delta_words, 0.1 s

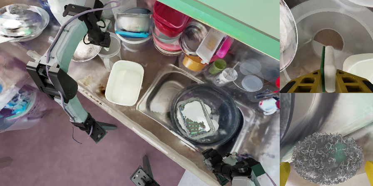R 362 751 -168, 0 100 0, 45 0 -89, 94. L -188 580 433, 7 97 24, 97 0 -26, 13. Camera 776, -1 96 27, 100 1 0

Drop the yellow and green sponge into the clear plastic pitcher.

R right 2 down 19 away 2 tipaway 0 open 1 L right 2 up 3 away 5 tipaway 2 tipright 1 open 22
